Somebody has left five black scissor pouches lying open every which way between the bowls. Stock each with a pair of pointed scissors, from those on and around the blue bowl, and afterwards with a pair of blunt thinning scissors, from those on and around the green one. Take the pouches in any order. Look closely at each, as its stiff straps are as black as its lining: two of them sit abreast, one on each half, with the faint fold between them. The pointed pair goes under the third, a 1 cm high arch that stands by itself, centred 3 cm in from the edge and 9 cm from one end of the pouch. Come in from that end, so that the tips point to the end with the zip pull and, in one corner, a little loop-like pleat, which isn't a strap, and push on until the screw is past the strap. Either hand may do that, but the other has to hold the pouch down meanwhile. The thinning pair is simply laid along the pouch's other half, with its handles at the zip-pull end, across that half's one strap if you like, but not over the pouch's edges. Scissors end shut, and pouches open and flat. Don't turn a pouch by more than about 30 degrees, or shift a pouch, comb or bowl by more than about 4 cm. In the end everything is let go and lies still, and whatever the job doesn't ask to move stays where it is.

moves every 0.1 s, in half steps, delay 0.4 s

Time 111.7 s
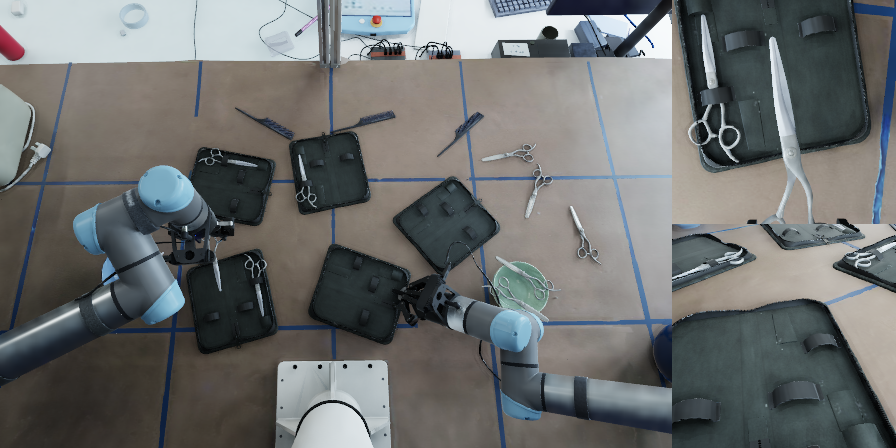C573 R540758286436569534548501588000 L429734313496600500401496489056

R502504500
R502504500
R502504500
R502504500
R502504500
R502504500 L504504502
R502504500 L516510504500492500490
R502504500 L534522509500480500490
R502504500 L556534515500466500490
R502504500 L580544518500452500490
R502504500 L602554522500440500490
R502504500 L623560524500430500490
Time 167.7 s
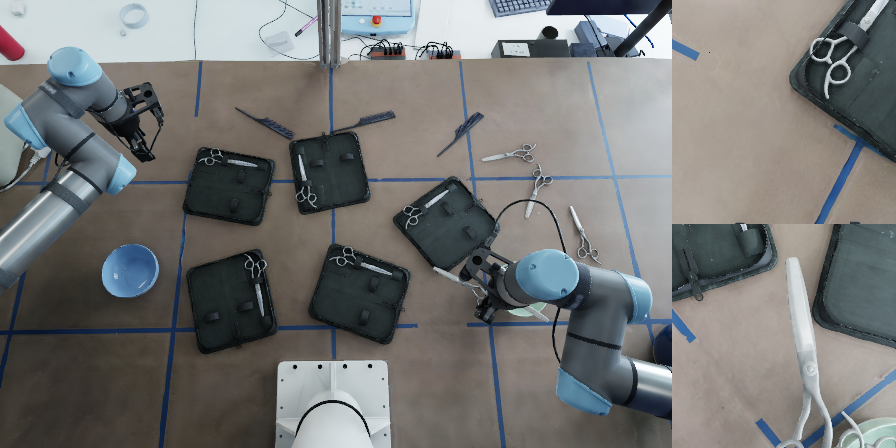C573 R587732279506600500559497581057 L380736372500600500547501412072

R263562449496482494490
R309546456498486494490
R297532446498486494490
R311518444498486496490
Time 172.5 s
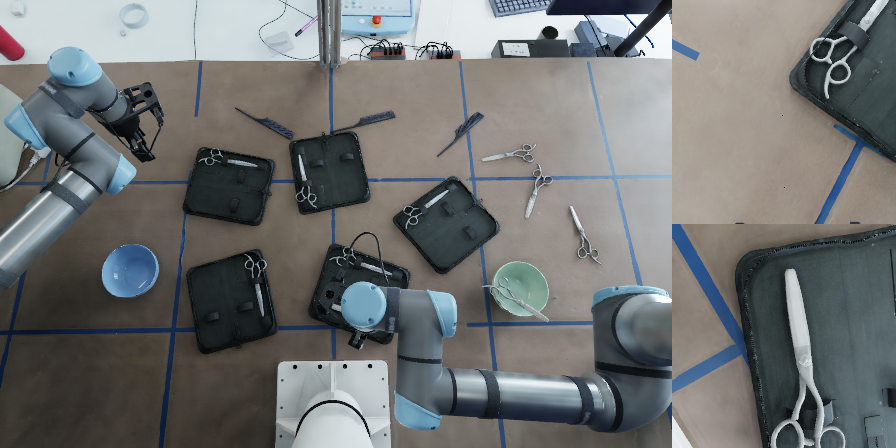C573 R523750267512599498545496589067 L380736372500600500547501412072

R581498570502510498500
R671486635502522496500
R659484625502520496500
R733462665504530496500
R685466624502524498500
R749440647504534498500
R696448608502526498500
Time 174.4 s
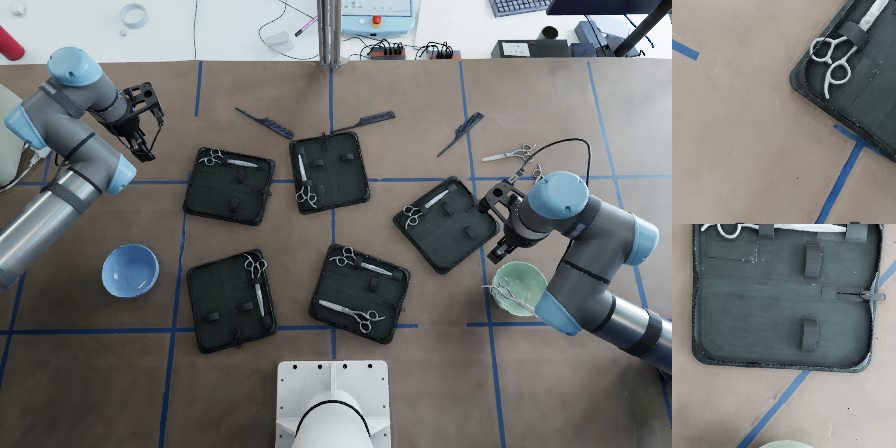C573 R603728309512599497575493566067 L380736372500600500547501412072

hold
hold
hold
hold
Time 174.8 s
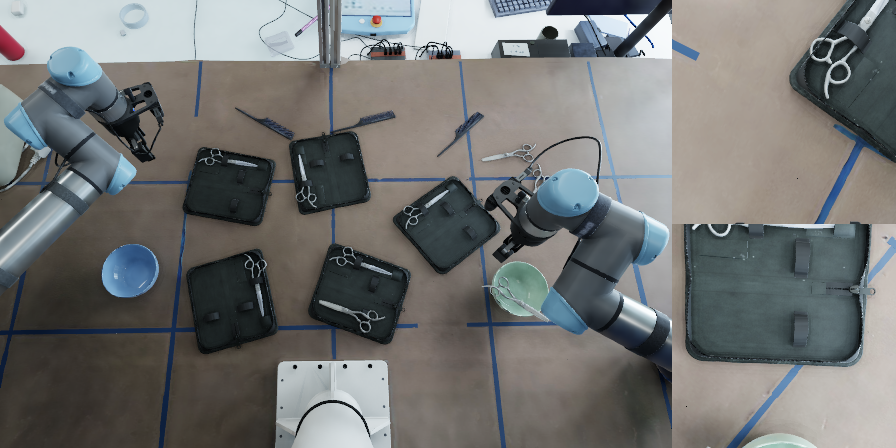C573 R604727309511599497576493565067 L380736372500600500547501412072

R506506504502502500500
R530522513502510500500
R567542527504522502500
R615564538504536504500
R663582543506550506500
R707592540506560508500
R743596529506568510500
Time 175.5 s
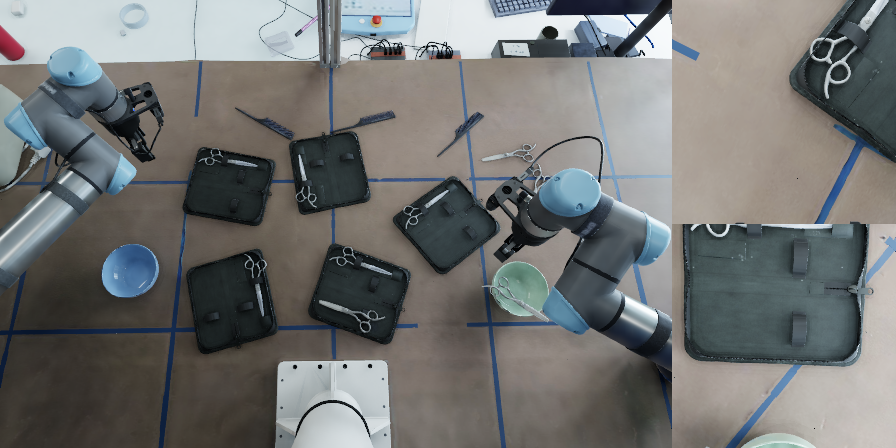C573 R606728310511599497577493564067 L380736372500600500547501412072

R698574516506554508500
R712566500506556510500
R714558482504554510500
R717552470504554510500
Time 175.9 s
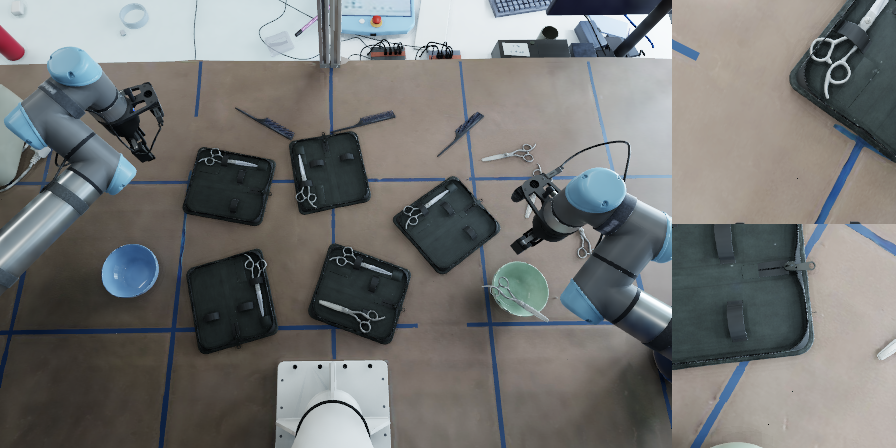C573 R625738316508600498588494546067 L380736372500600500547501412072

R703544460504550510500
R661532461502540508500
R609520470502528504500
R566512479500516502500
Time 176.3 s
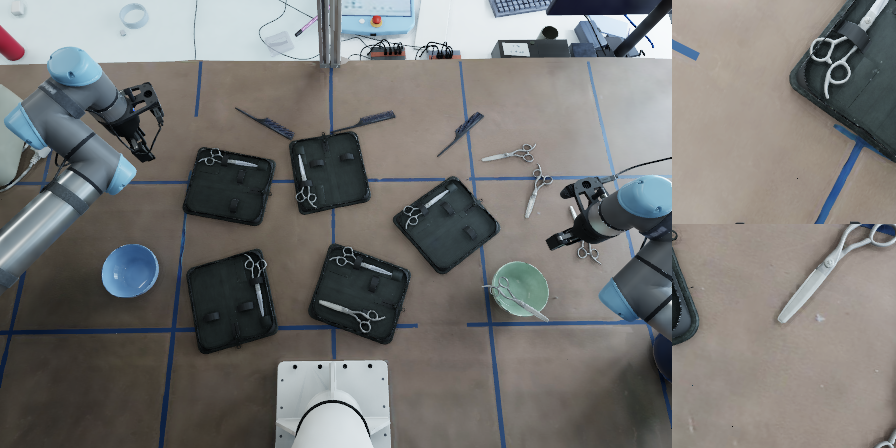C573 R651746316503600499597497524067 L380736372500600500547501412072

R536506489500508502500
R518504494
R510502496
R506502498
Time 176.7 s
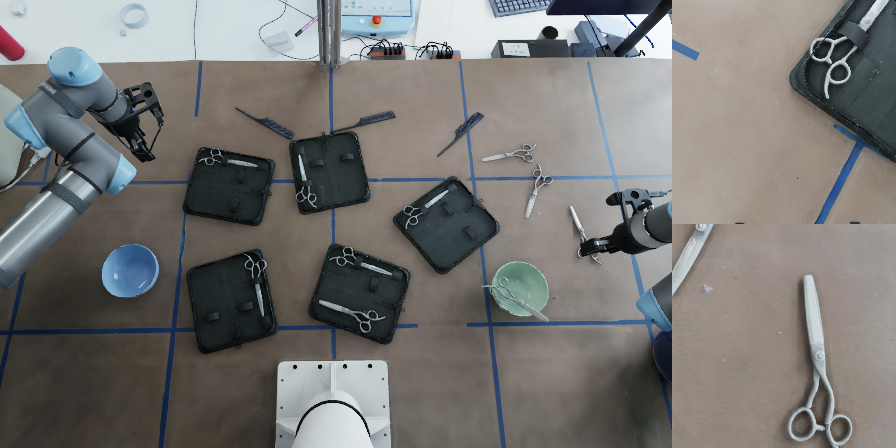C573 R668749312500600500600500509067 L380736372500600500547501412072

R504502498
hold
hold
hold
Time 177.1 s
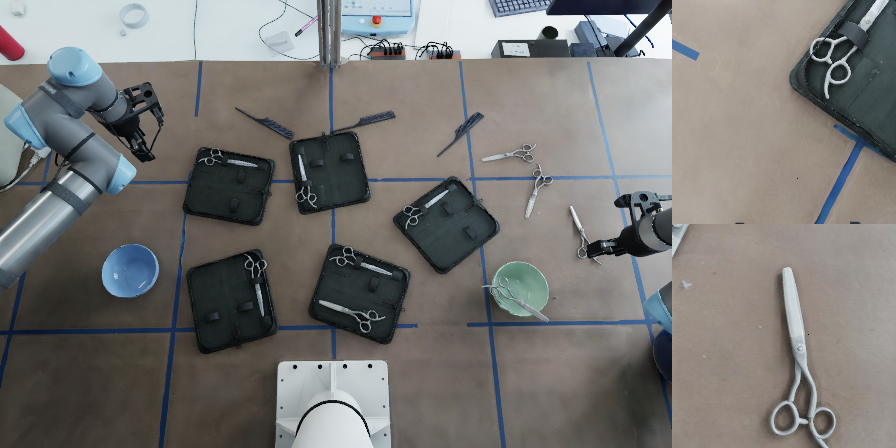C573 R670750311500600500600500508067 L380736372500600500547501412072

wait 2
R496524508
R490570518
R486592522
R486582520
R488558514
R492534508
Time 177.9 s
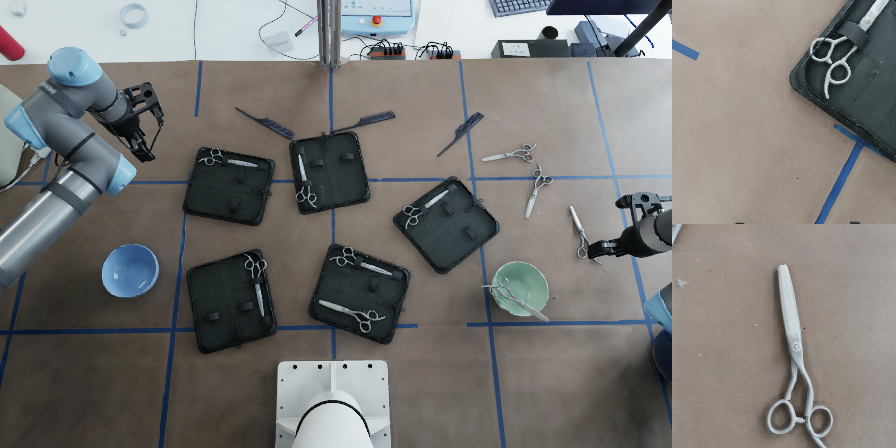C573 R671751311500600500600500507067 L380736372500600500547501412072

R494518506
R496508504
R498504502
hold
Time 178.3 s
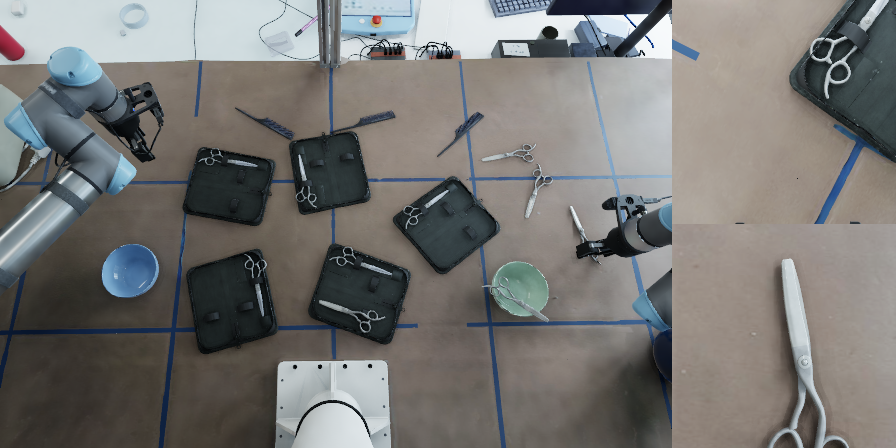C573 R670761313500600500600500507067 L380736372500600500547501412072

hold
hold
hold
R500498500500498500481
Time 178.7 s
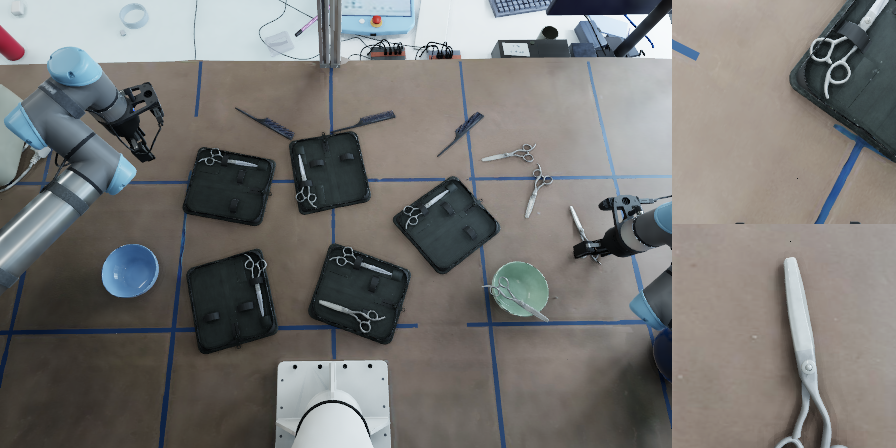C573 R669762313500600500600500507067 L380736372500600500547501412072

R500498500500498500481
R500498500500498500481
hold
R500498500500500500489
R500500500500500500492
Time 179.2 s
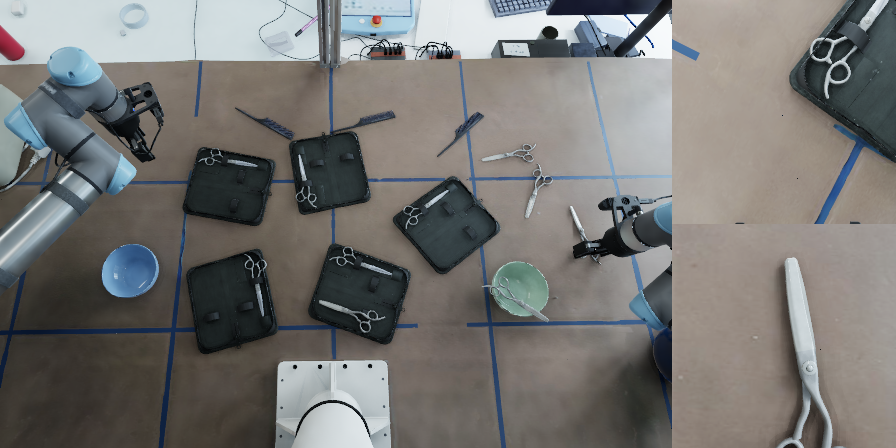C573 R669762314500600500600500508067 L380736372500600500547501412072

R502496500500500500492
R502490500500500500492
R500480500
R500470500
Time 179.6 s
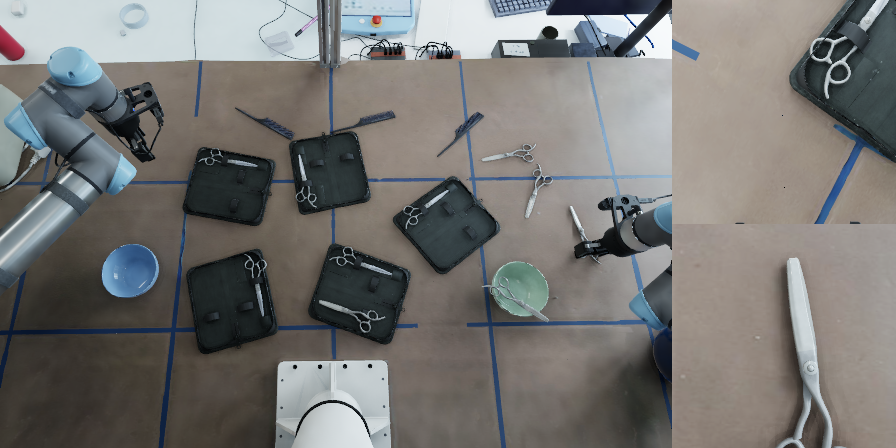C573 R669762314500600500600500509057 L380736372500600500547501412072

R500464500
R500458500
R500456498
R500456498
R500456498
R500456500
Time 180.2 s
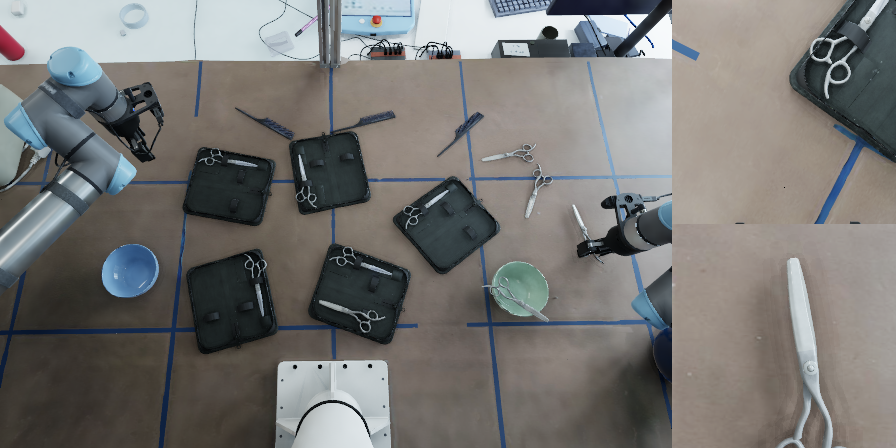C573 R669758314500600500600500509057 L380736372500600500547501412072

R500454500
R500454500
R500466500
R500476500
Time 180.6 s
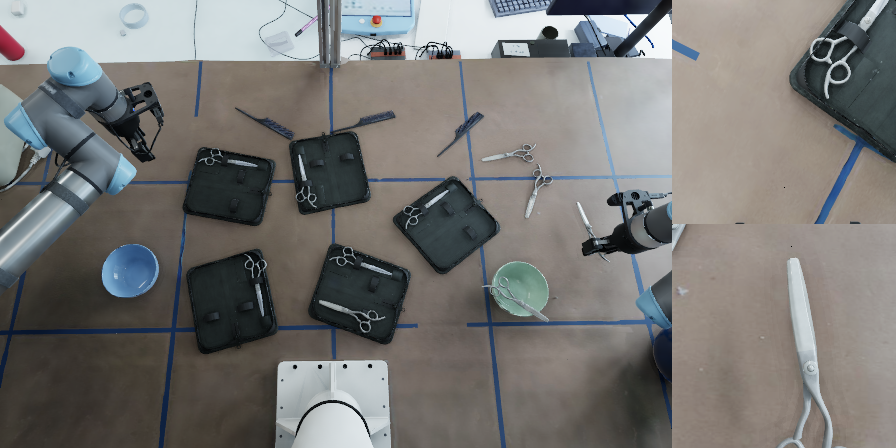C573 R669753313500600500600500509057 L380736372500600500547501412072

R500488500
R500494500
hold
hold
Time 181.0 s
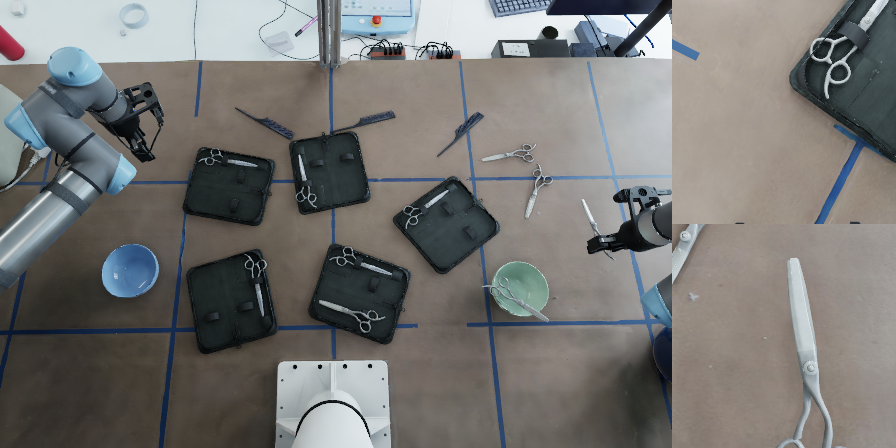C573 R669747314500600500600500509057 L380736372500600500547501412072

hold
hold
R498500502
R490502504500492498490
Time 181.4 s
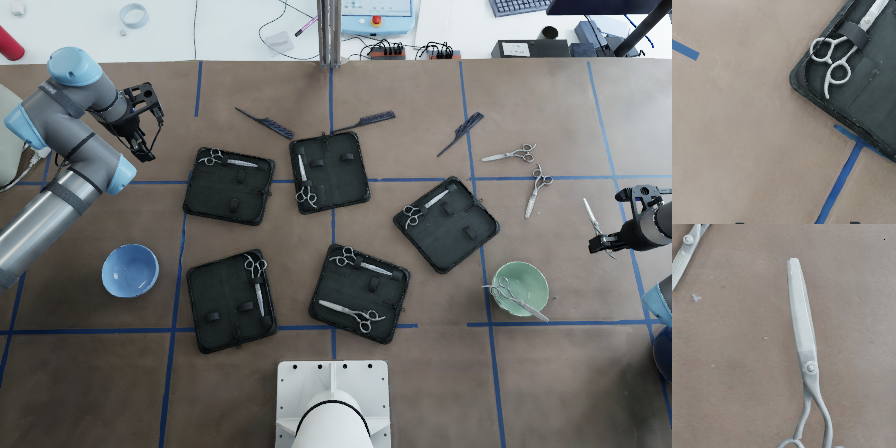C573 R669747314500600500600500509057 L380736372500600500547501412072

R480504510500482498490
R464506519500470496490
R448508525500456496490
R435510531500444496490
R421510538500432496490
R407512540500422494490
R395512542500412494490
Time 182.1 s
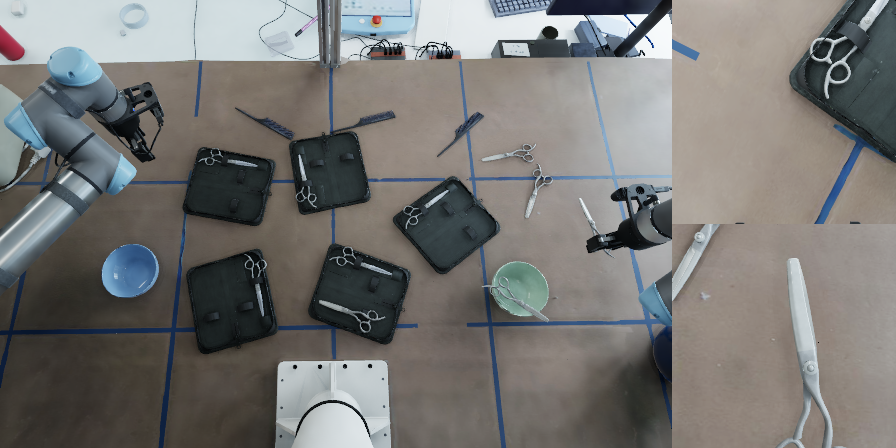C573 R667747315501600500599499517057 L380736372500600500547501412072

R383512542500404494490
R373510541500398492490
R365510537500394492490
R359508535498390492490
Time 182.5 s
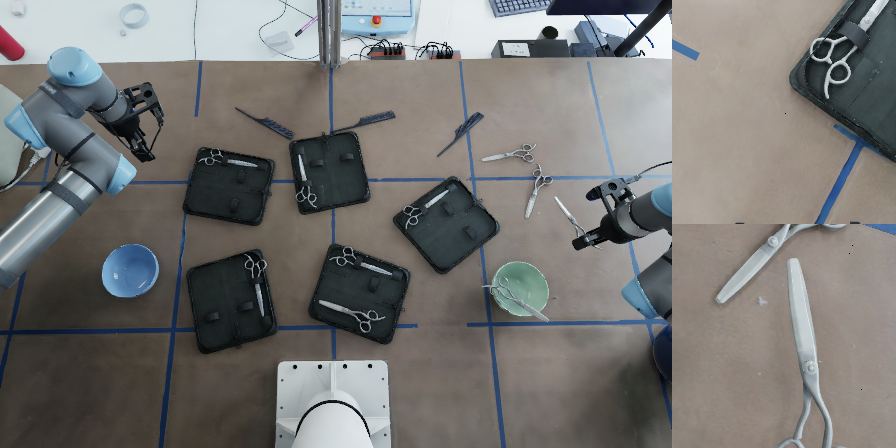C573 R657748319503600500590497544057 L380736372500600500547501412072

R355508529498388492490
R352506525498388492490
R352504521498390492490
R354502515498392492490
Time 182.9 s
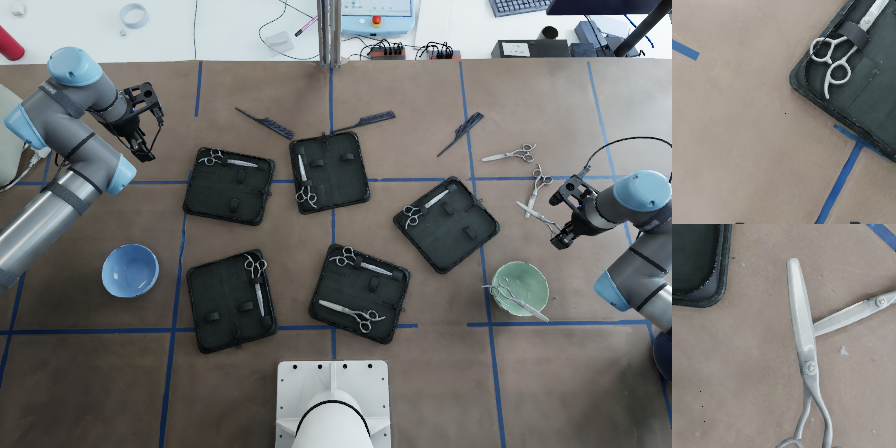C573 R642750324506600502564495577057 L380736372500600500547501412072

R358500511496396492490
R364498505496400492490
R374496503496406492490
R384494498496416494490
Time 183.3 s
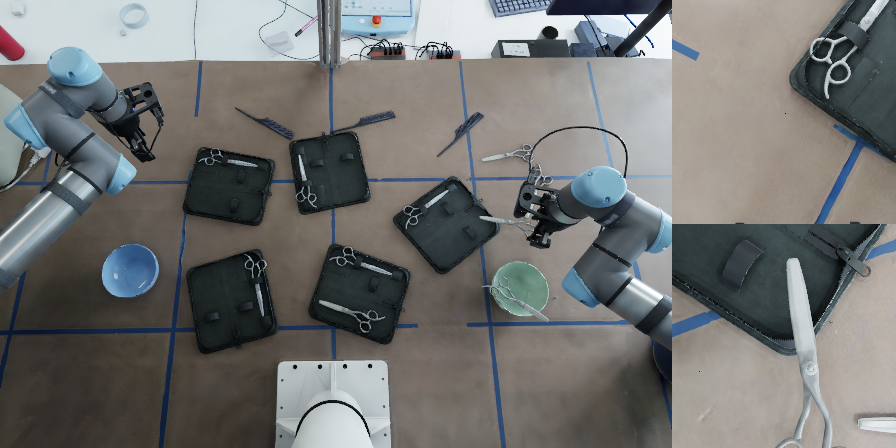C573 R625750327508600504522495597057 L380736372500600500547501412072

R398494496498426494490
R412494496498436496490
R430494495498450496490
R448496497498462498490
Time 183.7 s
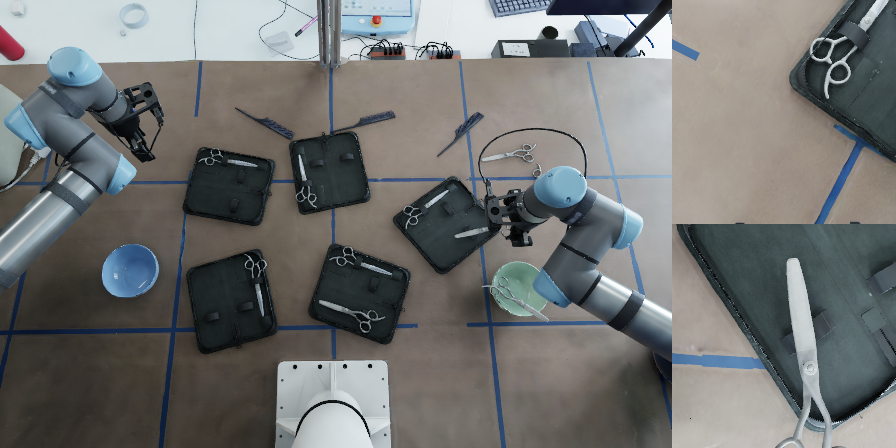C573 R609750328509599505481496598057 L380736372500600500547501412072

R466498497500476498490
R480498498500486498490
R488500498500492500490
R492500498
